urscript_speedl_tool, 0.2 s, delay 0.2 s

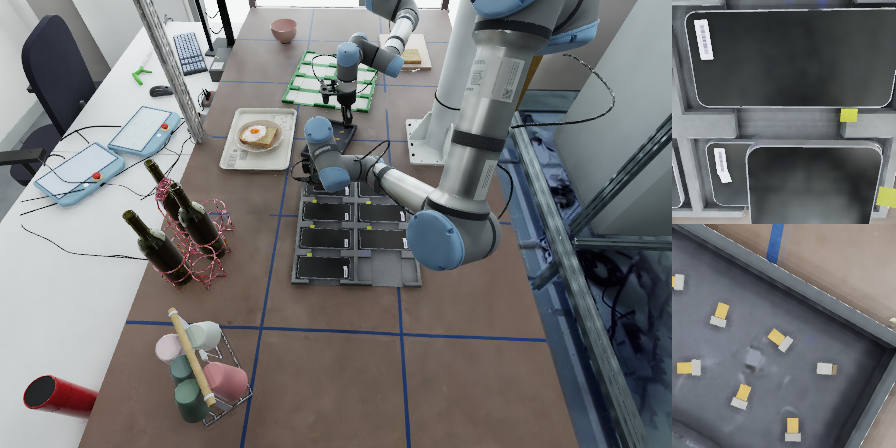R 34 950 1179, 0 100 0, -15 0 99, 22. L -44 910 853, 2 94 34, -100 0 5, 76. Camera 995, -1 82 58, 100 1 0

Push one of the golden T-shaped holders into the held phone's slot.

speedl(in_tool([0.002, -0.002, 0.039, 0.00, 0.00, 0.00]), a=5) # right
rq_move(191) # right
speedl(in_tool([-0.001, -0.001, -0.003, 0.00, 0.00, 0.00]), a=5) # left
rq_move(151) # left
